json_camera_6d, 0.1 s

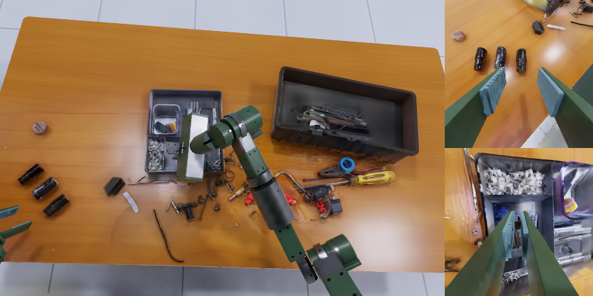R -118 19 919, -41 15 90, 8 -98 20, 8. L -463 161 784, 40 -14 91, 71 67 -21, 43. Camera 918, 9 -38 -92
{"right": {"position": [-0.118, 0.019, 0.919], "rotation": [-0.911, -0.152, -0.385, 0.078, -0.977, 0.200], "gripper": 0.008}, "left": {"position": [-0.463, 0.161, 0.784], "rotation": [0.580, -0.729, -0.363, 0.711, 0.670, -0.211], "gripper": 0.043}}

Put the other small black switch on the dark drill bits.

{"right": {"position": [-0.126, 0.023, 0.937], "rotation": [-0.911, -0.151, -0.385, 0.077, -0.977, 0.201], "gripper": 0.000}, "left": {"position": [-0.464, 0.161, 0.784], "rotation": [0.580, -0.729, -0.363, 0.711, 0.671, -0.211], "gripper": 0.043}}
